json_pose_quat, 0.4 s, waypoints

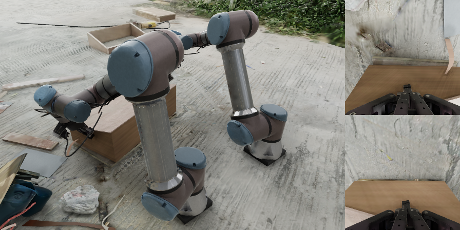R 631 -89 134, -15 47 -87, -95 -32 -1, 0. L 448 411 131, 15 -46 -87, 94 33 -1, 0. Camera -504 709 845, 66 -52 -54, -61 -79 1
{"right": {"position": [0.631, -0.089, 0.134], "rotation": [0.152, -0.787, 0.563, 0.202], "gripper": 0.000}, "left": {"position": [0.448, 0.411, 0.131], "rotation": [0.202, 0.559, 0.790, -0.150], "gripper": 0.000}}

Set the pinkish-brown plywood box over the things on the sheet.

{"right": {"position": [0.628, -0.083, 0.128], "rotation": [0.154, -0.786, 0.562, 0.207]}, "left": {"position": [0.448, 0.410, 0.127], "rotation": [0.206, 0.559, 0.789, -0.153], "gripper": 0.001}}
